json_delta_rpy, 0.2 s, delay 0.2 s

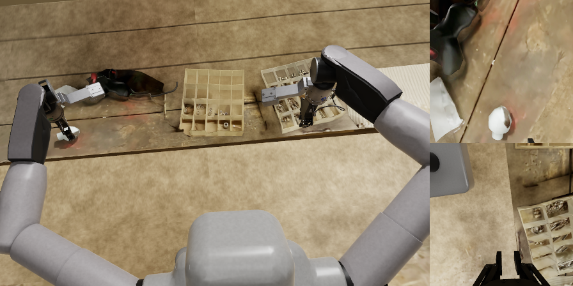R 459 -248 173, 0 0 -100, 99 -14 0, 17. L 539 493 121, 20 17 -97, -88 -41 -25, 70. Camera 2 44 1101, 40 -2 -92, -9 -100 -2

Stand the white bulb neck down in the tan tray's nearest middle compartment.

{"right": {"position": {"x": -0.2, "y": 0.3, "z": -0.2}, "grip": 0.24}, "left": {"position": {"x": -0.2, "y": 0.3, "z": -0.5}, "rotation": {"roll": 0.1, "pitch": 0.1, "yaw": -0.1}}}
